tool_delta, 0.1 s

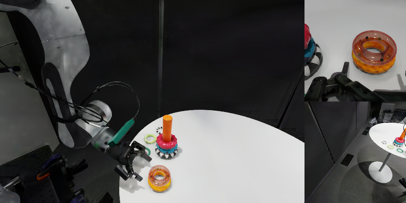R -26 503 381, 81 50 -31, -35 0 -94, 88. Camera 542, -1 47 88, 100 1 0

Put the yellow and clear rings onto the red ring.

R501501517500500500500
